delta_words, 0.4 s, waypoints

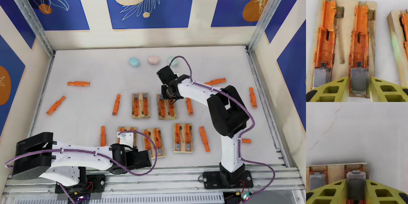R 76 909 587, -1 90 44, 100 1 2, 19. L -115 912 303, 2 82 58, 100 -4 3, 19. Camera 954, -1 86 51, 100 2 0

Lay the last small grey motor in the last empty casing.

R left 4 down 5 near 2 ccw 2 tipright 1 close 14 L down 11 near 4 tipnear 1 cw 4 tipleft 5 close 12
